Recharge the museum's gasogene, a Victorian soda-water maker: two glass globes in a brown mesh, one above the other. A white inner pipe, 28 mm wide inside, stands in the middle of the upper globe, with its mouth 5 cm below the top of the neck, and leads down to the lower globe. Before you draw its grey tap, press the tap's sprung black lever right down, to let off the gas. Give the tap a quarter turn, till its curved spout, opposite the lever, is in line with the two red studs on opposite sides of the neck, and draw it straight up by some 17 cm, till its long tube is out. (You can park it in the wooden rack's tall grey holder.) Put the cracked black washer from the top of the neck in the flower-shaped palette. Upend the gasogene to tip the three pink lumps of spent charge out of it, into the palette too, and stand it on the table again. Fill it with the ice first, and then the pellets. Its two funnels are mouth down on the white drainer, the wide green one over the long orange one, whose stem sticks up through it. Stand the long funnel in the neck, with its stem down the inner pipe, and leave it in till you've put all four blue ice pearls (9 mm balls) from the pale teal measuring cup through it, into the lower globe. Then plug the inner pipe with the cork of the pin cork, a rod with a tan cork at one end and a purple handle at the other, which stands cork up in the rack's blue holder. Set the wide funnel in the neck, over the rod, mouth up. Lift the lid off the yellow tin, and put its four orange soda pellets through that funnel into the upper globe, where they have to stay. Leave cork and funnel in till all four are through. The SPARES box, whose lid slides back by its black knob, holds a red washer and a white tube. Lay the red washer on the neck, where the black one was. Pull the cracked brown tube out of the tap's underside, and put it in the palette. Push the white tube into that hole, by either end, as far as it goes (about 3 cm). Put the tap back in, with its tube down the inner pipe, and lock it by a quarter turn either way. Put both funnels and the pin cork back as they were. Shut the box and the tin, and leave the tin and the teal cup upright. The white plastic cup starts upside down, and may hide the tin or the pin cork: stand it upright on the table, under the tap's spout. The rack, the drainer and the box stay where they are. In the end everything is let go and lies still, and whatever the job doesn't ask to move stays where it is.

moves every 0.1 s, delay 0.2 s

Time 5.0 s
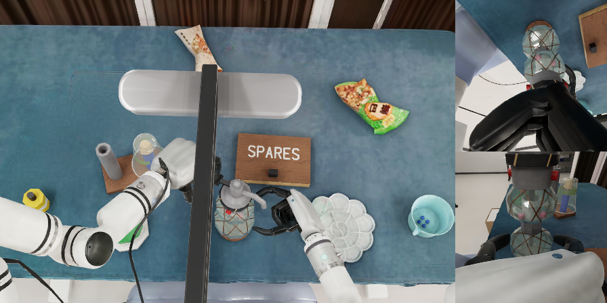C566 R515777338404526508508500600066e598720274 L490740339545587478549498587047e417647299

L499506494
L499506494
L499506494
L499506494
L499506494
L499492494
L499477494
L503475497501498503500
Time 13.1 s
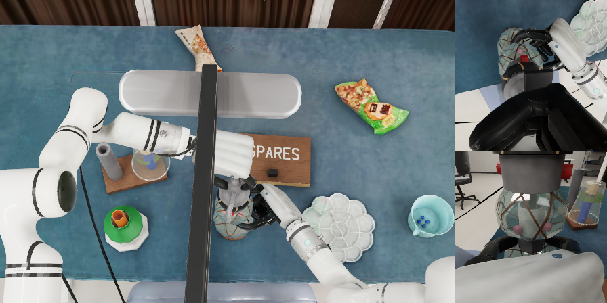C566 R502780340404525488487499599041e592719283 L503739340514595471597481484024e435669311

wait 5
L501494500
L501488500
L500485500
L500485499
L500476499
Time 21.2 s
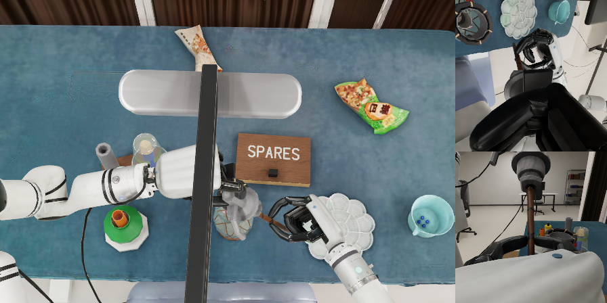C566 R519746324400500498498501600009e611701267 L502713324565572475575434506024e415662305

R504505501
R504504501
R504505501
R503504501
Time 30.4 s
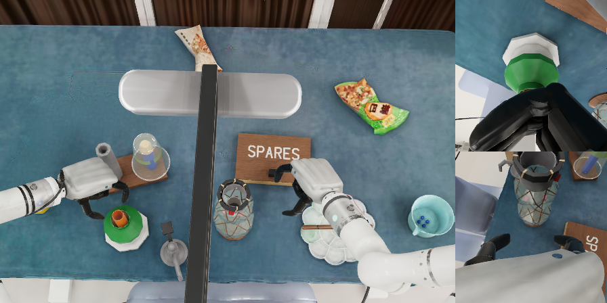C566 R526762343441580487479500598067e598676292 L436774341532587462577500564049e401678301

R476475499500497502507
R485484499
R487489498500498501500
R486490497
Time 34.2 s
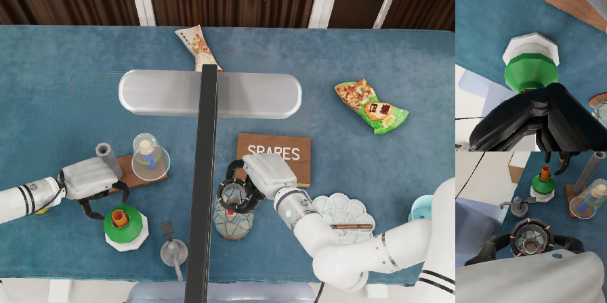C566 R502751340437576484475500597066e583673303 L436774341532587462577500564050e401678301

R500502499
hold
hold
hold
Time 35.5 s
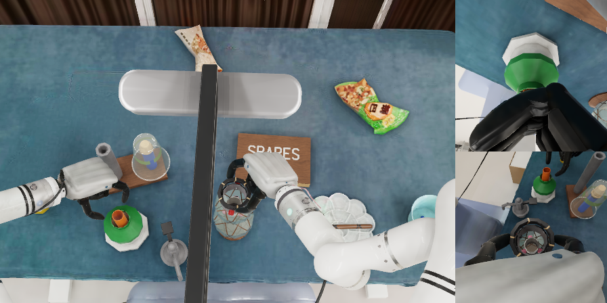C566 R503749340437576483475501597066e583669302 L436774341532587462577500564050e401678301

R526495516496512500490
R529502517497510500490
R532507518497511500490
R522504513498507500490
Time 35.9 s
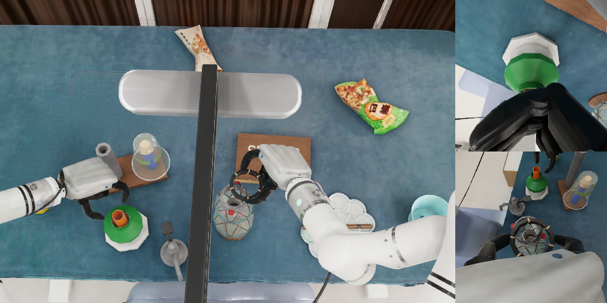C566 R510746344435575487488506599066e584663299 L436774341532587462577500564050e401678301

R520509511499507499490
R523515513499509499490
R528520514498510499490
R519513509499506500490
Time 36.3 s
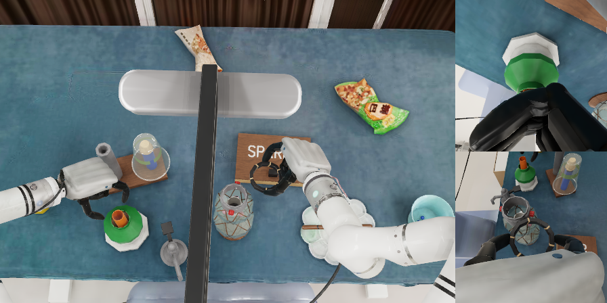C566 R520750349434575492499509600066e587663298 L436774341532587462577500564050e401678301

R516516507499506500490
R518523507499508499490
R523528508499511498490
R514518506500507499490
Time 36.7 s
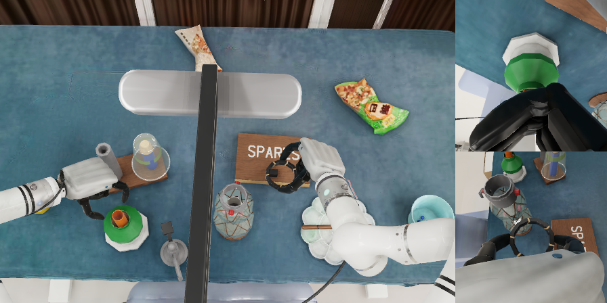C566 R529757353434575498511512599066e589668298 L436774341532587462577500564050e401678301

R513520503500507499490
R516526503501509499490
R519532501500511498490
R512520502500508499490
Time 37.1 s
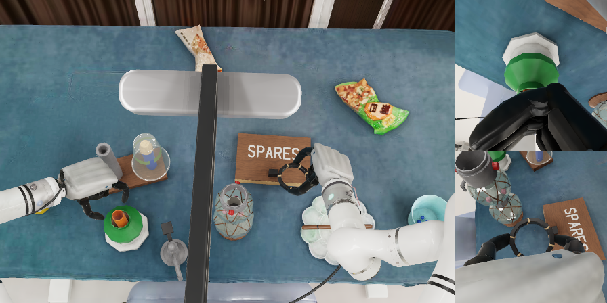C566 R536767355436576506523512597066e588677301 L436774341532587462577500564050e401678301

R512520499500508499490
R516526498501512498490
R518531495501513498490
R520528494502514498490
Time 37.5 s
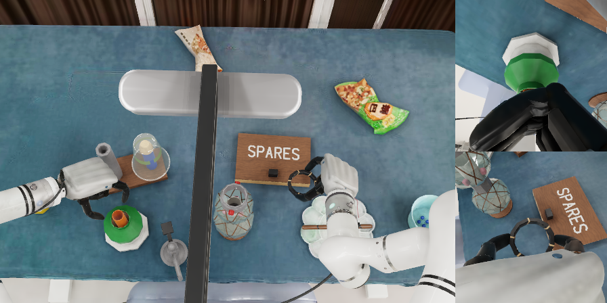C566 R542777355439578514536512592066e587688302 L436774341532587462577500564050e401678301

R523526493502516498490
R515518493502512499490
R515512493502512499490
R517509495503513498490
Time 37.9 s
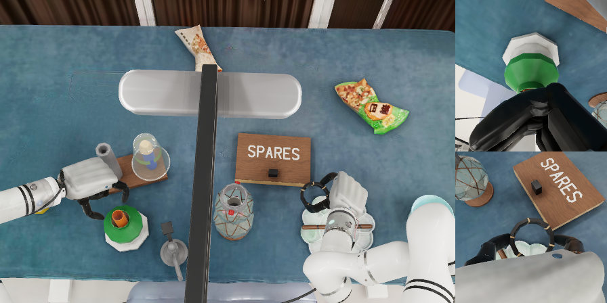C566 R550788352445579528554509583066e583703301 L436774341532587462577500564050e401678301

R516508494502513498490
R513505495502511499490
R511503496503510499490
R510502497503509499490
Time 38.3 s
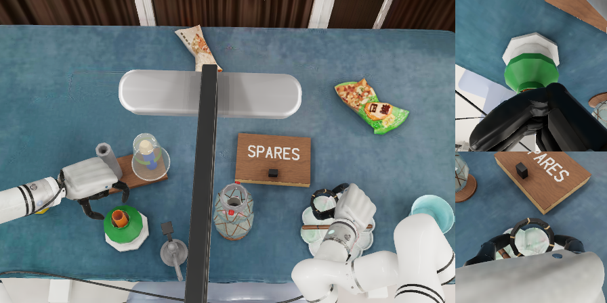C566 R556792349452579539568505573066e580711299 L436774341532587462577500564050e401678301

R507501498502508500490
R507500499501506500490
R506501499502508499490
R506502499503511499490
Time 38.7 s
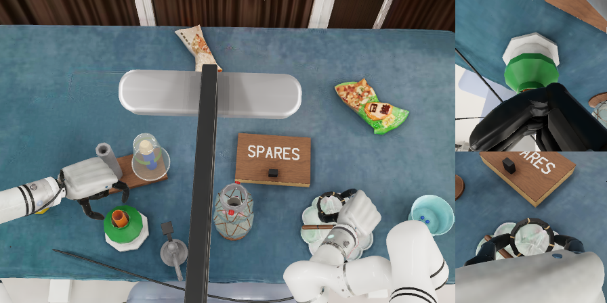C566 R560793348458578546576503565066e577716298 L436774341532587462577500564050e401678301

R504503498503511500490
R503501499503509500490
R501500500501504499490
hold
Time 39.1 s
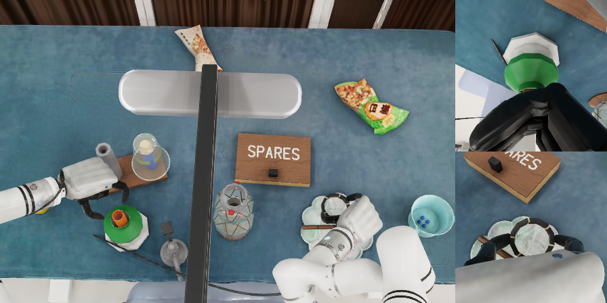C566 R562794347465577554584500554066e574720297 L436774341532587462577500564050e401678301

hold
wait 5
R501503500
R501505499498500500490
R501506499
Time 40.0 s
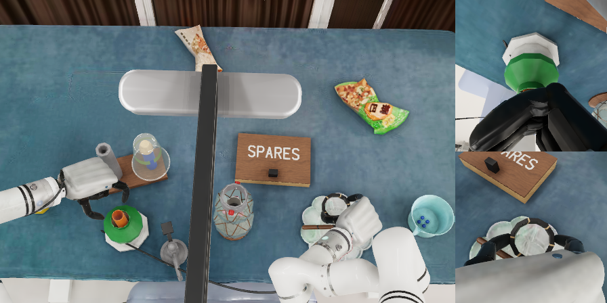C566 R562794347467577555586499552066e572721297 L436774341532587462577500564050e401678301

R501506500
R501506500
R500507499
R500504500
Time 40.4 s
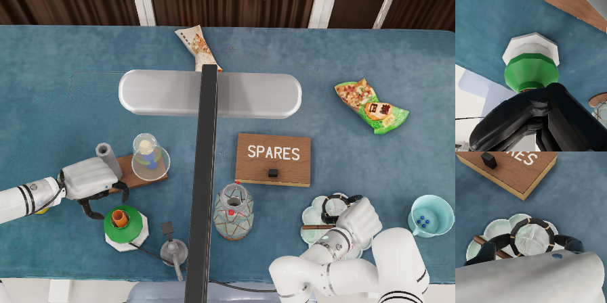C566 R563796347467578554586500552066e572721296 L436774341532587462577500564050e401678301

hold
hold
hold
R499500500500499500523
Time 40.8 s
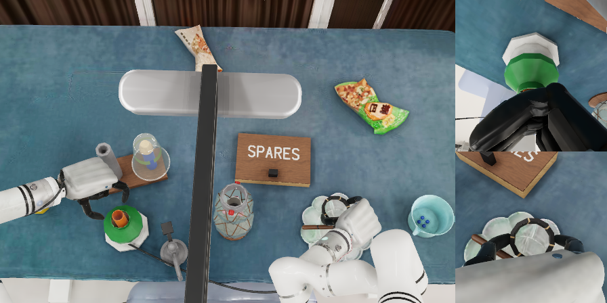C566 R563798347467578554586500552066e572722296 L436774341532587462577500564050e401678301

R500500500500500500523
R500500500500500500510
hold
hold
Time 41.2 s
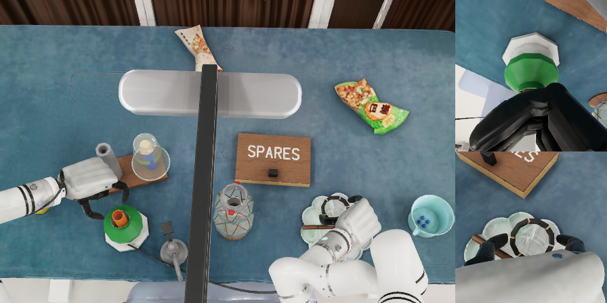C566 R563798347467578554585500552075e572722296 L436774341532587462577500564050e401678301

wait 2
R506489493
R512477485
R510477487502496503500
R501484491504490506500
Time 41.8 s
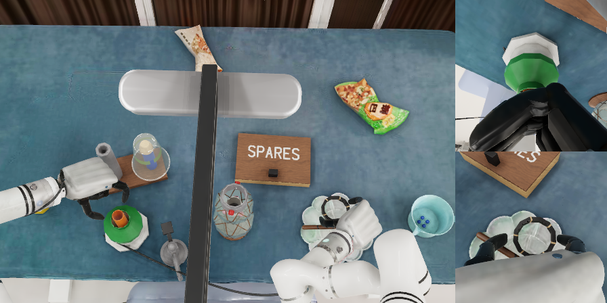C566 R563795345466578553585501552075e574721296 L436774341532587462577500564050e401678301

R489489493504487508500
R480490494505487508500
R471490495505487509496
R468491495505486509500
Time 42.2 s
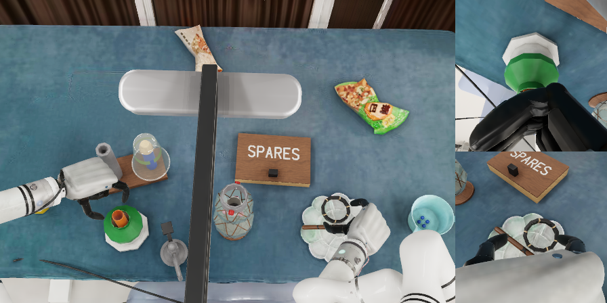C566 R561789341452571552577505564075e583716294 L436774341532587462577500564050e401678301

R480494497504491506500
R480495497504492505500
R471492497505490507500
R475494497503491506500
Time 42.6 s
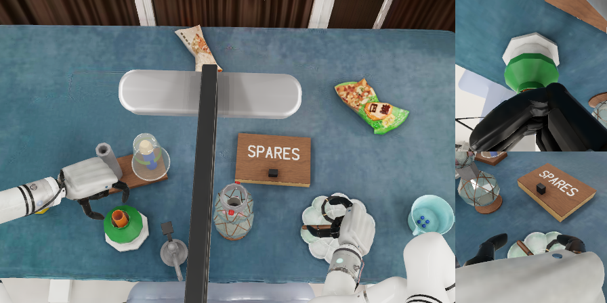C566 R551785339437561548565508575076e585716293 L436774341532587462577500564050e401678301

R475494497503491506492
R470491497505489507492
R475492498504491506500
R475492498505491506500
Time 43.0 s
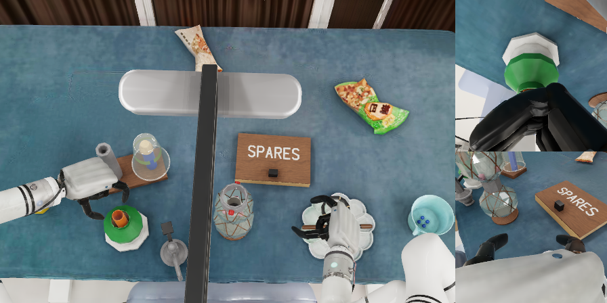C566 R540783339426552542554509584072e585716293 L436774341532587462577500564050e401678301

R470490498506489507500
R475493497504491506500
R479495498504492505500
R480495498504492505500
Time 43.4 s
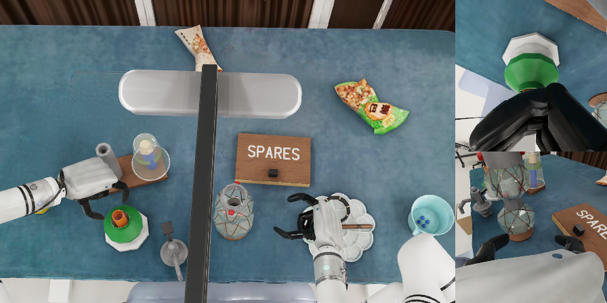C566 R529779338416542535541507591070e584717293 L436774341532587462577500564050e401678301

R480495498504493505500
R485496499503494503500
R487499499503494503500
R490499500503495503500
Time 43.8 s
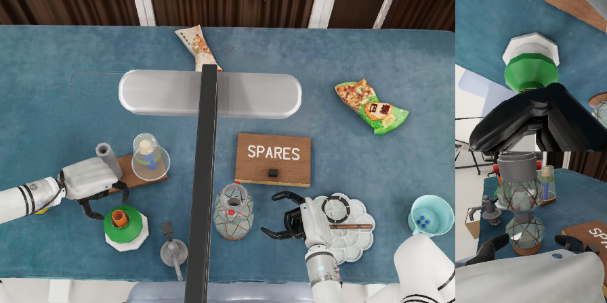C566 R521777337410534528532505595070e583717293 L436774341532587462577500564051e401678301

R491500500503496502500
R492500500502496502500
R493501500502497502500
R494500500502497502500
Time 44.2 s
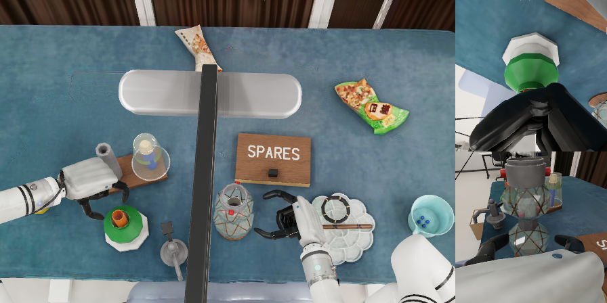C566 R517776337407529524525502597070e583718293 L436774341532587462577500564051e401678301

R493500499502497502500
R495500500501497501500
R497501500
hold
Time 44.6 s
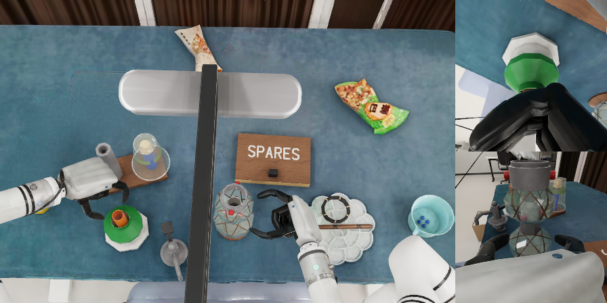C566 R515776337406526521522500598070e582719293 L436774341532587462577500564051e401678301

hold
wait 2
R491502502
R483504503
R481504502
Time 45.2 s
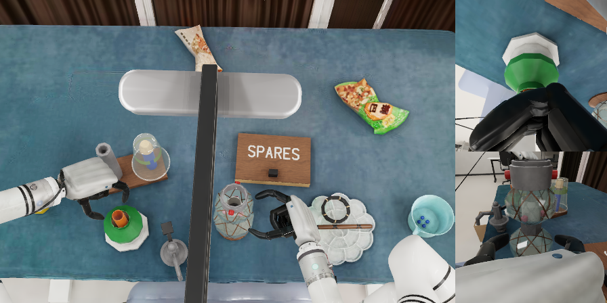C566 R514777338405526520520500598069e581719293 L436774341532587462577500564051e401678301

R486504502
R489503502
R490503502
R492503502
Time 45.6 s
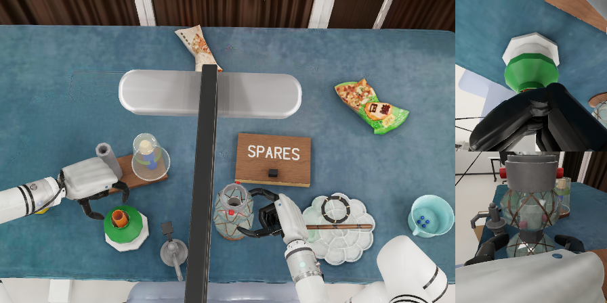C566 R508778339405526520520500598069e577721294 L436774341532587462577500564051e401678301

R493502501
R494502501
R494502501
R494502501
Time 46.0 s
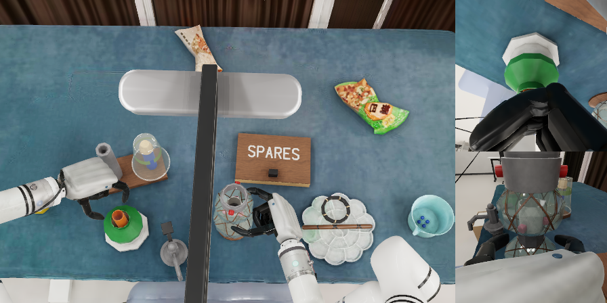C566 R504779340405526520520500598069e575723294 L436774341532587462577500564051e401678301

R495502501
R497501500500501500460
R499501500500501500460
R500500500500500501486
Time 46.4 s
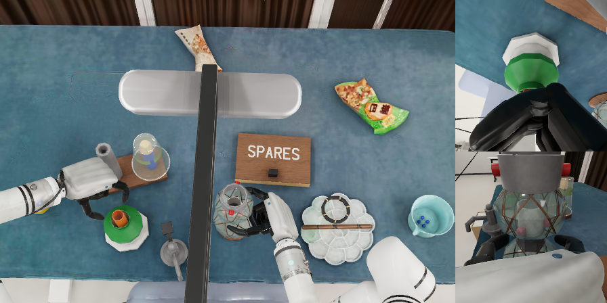C566 R503780340405526520520500598056e574723294 L436774341532587462577500564051e401678301

R501501500500500500490
R501501500500500499490
R501501500500501500491
hold
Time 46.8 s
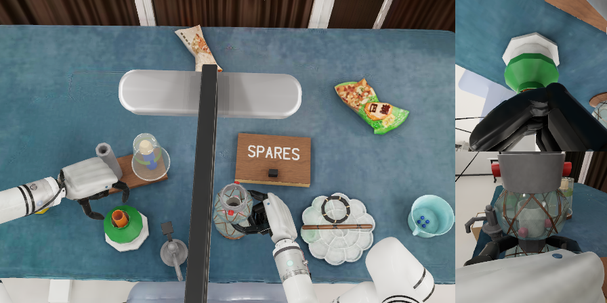C566 R502779340405525520520500598038e573724294 L436774341532587462577500564051e401678301

hold
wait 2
R500493500
R500486500
R502481502502499495490
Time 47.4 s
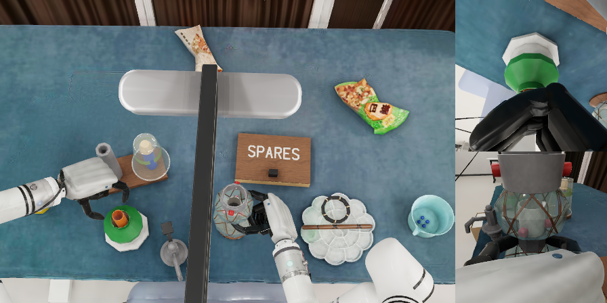C566 R502779340405526520521500598038e573724294 L436774341532587462577500564051e401678301

R503479503505497490490
R509481503507497487490
R514484503508497485490
R522488503508497484490
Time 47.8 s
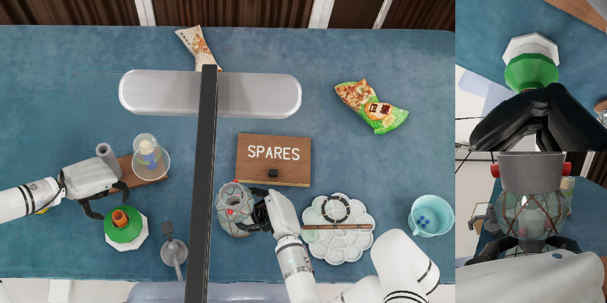C566 R504775340409537519518495598038e575719297 L436774341532587462577500564051e401678301

R526489503509496484490
R530490503509496484490
R531490503509496485490
R518492502506498492490
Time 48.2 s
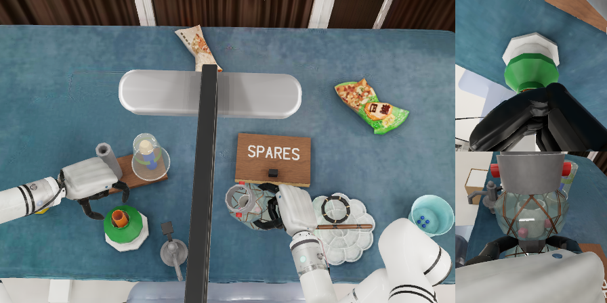C566 R515772340420557519510481598038e578713299 L436774341532587462577500564051e401678301

R519494502506498492490
R526495501507496488490
R524495503506498491490
R522496502506498492490
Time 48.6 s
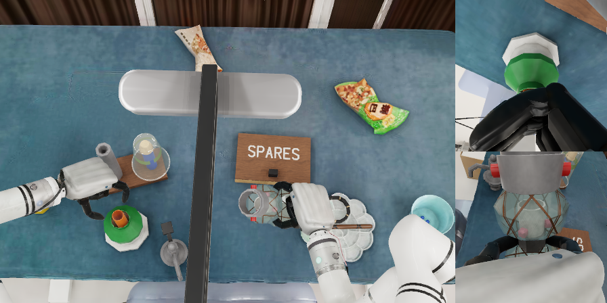C566 R525771341431569522502472596038e581708300 L436774341532587462577500564051e401678301

R528497502507497489490
R526496504506498490490
R525497503507497490490
R529498503508497489490e516497491
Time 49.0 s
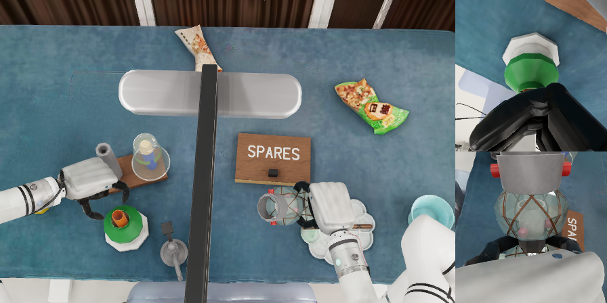C566 R537771341442578525495466594038e585705299 L436774341532587462577500564051e401678301

R526499503507498490490e516497490
R524500502506498491490
R528501502507497489490
R526500503507498490490
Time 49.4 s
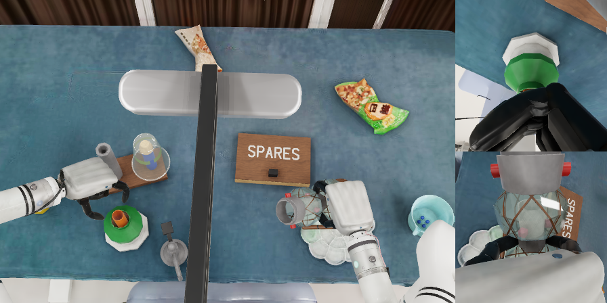C566 R548772342455584531486459590038e590704296 L436774341532587462577500564051e401678301

R525500503507497490490
R529502503508497489490e513503487
R526501502507498490490e513503487
R524502502507498491490
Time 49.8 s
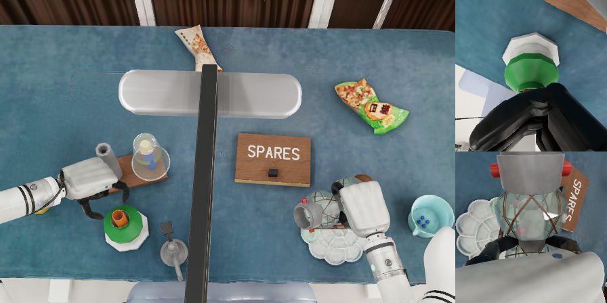C566 R561774343468587537476455586038e593704293 L436774341532587462577500564051e401678301

R527503504508497489490
R524504502506498490490
R522504502507498491490
R524504502508498491490e508512484
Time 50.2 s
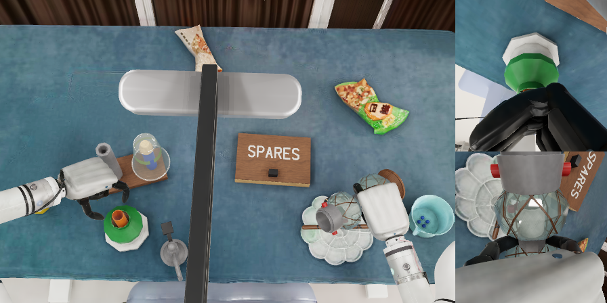C566 R573776344482588544466452581038e597707288 L436774341532587462577500564051e401678301

R524505501506499491490e508511483
R510502501503499495490
R507501501503499497490
R508502502504498496490
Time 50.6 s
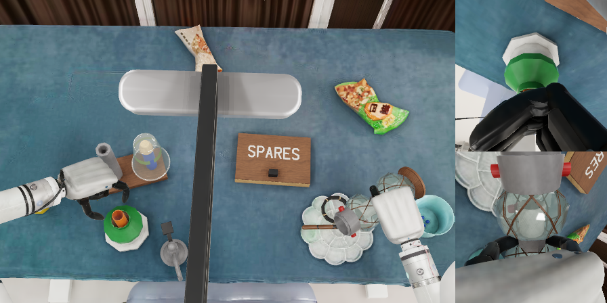C566 R584778345494586551459451577038e599711283 L436774341532587462577500564051e401678301

R510502501504499496490
R507502501503499497490
R505501500502499498490
R504501500502499498490
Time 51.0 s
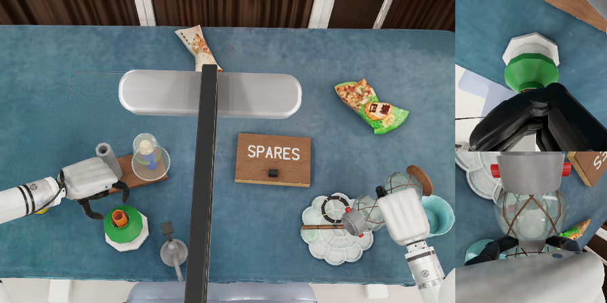C566 R588779346499583555455450574038e599714280 L436774341532587462577500564051e401678301

R504501500
R503501500501499498490
R503501501502499498490
R503501501502499499490
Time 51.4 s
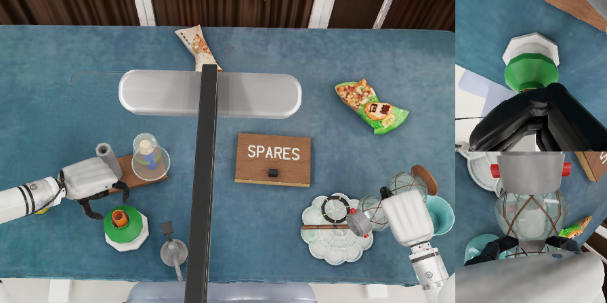C566 R591780346502582557453451573038e599716278 L436774341532587462577500564051e401678301

hold
hold
R497499499
R497499499
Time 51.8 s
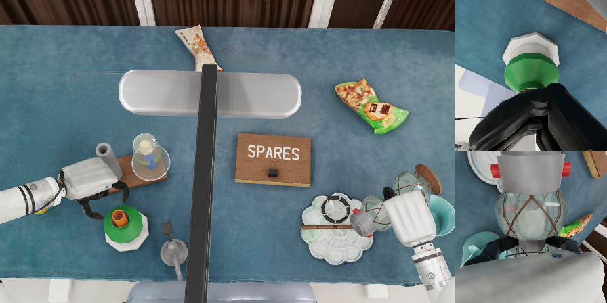C566 R593780346503581558451450572038e599717277 L436774341532587462577500564051e401678301

R498499500
hold
hold
hold
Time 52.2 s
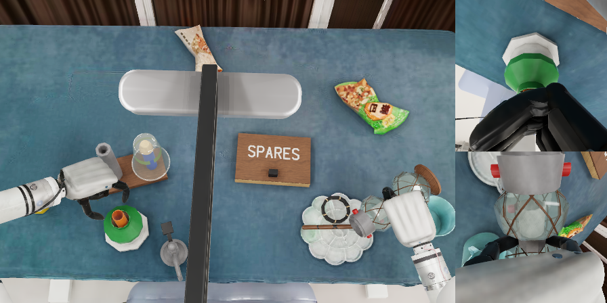C566 R592780346503581558451450572038e599717277 L436774341532587462577500564051e401678301

hold
R497497499505502493490
R495494497509503487490
R490495495510502487490
R491495495510501486490
R491495494509500486490
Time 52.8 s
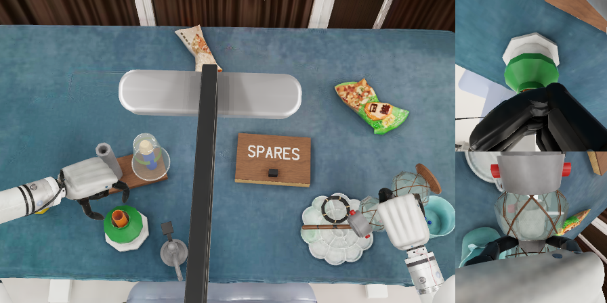C566 R591778345515575565446451569038e598719277 L436774341532587462577500564051e401678301

R491493493509500486490
R489492492510499485490e498508492
R487491492509499485490e500507491
R487491492509500486490
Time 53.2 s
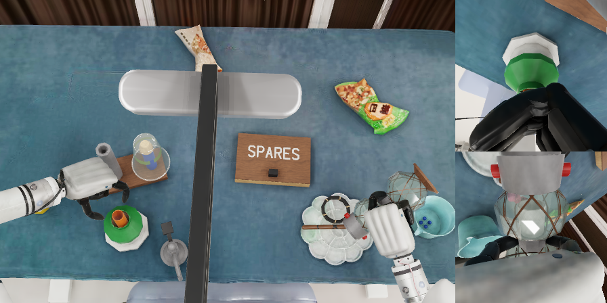C566 R587775343531560574436455562038e595723276 L436774341532587462577500564051e401678301

R486492492509500486490
R488495492508499488490
R490496493506499491490
R491497494505500491490e500505491
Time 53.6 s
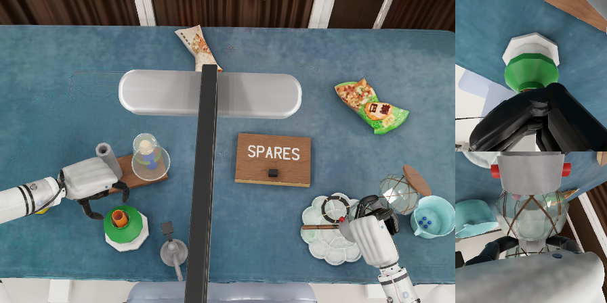C566 R582772340542541581427463557038e593726274 L436774341532587462577500564051e401678301

R490498494505500491490e501505490
R491499494505500491490
R491499494506499491490
R490498494506499491490
